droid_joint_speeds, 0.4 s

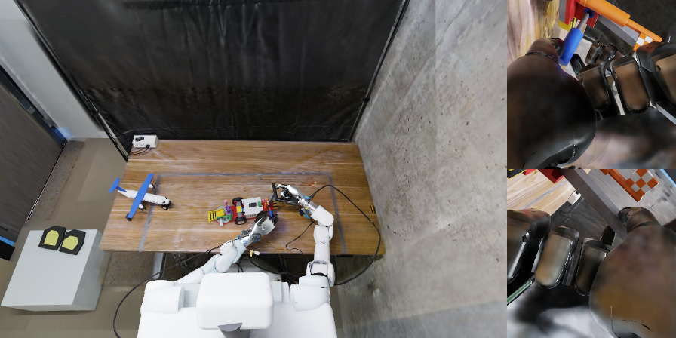R joints -41 -18 7 -51 15 46 57, 535 -164 164, -13 99 -9, -99 -13 1, 12, tips -24 -150 235, -24 -170 236, -7 -144 142, 13 -146 138, 32 -150 128. L joints 53 23 56 -97 113 14 15, 452 -156 78, 75 -30 -60, 36 -57 74, 12, tips -28 159 228, -32 181 230, -12 152 144, 5 158 133, 24 162 123. Camera -106 -29 1373, 55 -2 -83, -2 -100 2

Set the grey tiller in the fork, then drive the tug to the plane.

[0.00, 0.00, 0.00, 0.01, 0.00, 0.01, 0.00, 1.00, 0.000, 0.000, 0.000, 0.000, 0.000, 0.000, 0.000, 0.000, 0.000, 0.000, 0.000, 0.000, 0.000, 0.000, 0.000, -0.03, -0.01, -0.01, 0.04, -0.03, -0.01, 0.02, 1.00, 0.000, 0.000, 0.000, 0.000, 0.000, 0.000, 0.000, 0.000, 0.000, 0.000, 0.000, 0.000, 0.000, 0.000, 0.000]
